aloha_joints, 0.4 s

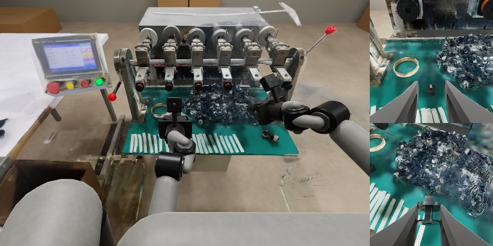R joints 2 54 -3 -134 50 44 3, 548 -179 180, 75 37 -54, 45 -89 2, 24. L joints 32 2 -23 -139 -16 33 9, 525 87 166, 98 0 -22, 0 -100 0, 30. Torso joints 600. Base. Camera 63 58 600, 70 0 -71, 0 -100 0
[0.553, 0.043, -0.395, -2.418, -0.275, 0.576, 0.159, 0.34, 0.036, 0.942, -0.058, -2.345, 0.866, 0.764, 0.044, 0.26, 0.600, 0.000, 0.000, 0.000]

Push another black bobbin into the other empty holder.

[0.553, 0.043, -0.395, -2.418, -0.275, 0.576, 0.159, 0.33, 0.090, 0.548, 0.046, -2.470, 0.761, 1.138, 0.318, 0.21, 0.600, 0.000, 0.000, 0.000]
